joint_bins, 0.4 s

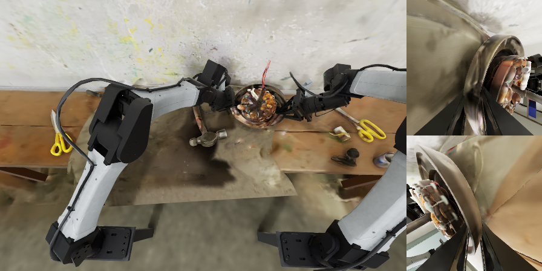R joints -11 124 85 -44 -41 9, 436 -284 39, 23 63 -75, -21 -72 -67, 21. L joints -35 147 116 -15 26 -42, 484 -111 25, 26 -71 -65, -16 -70 70, 24. Camera 55 0 546, 48 2 -88, 3 -100 -1

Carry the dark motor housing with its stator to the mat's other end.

128 117 139 108 128 129 0 128 120 138 111 128 128 0
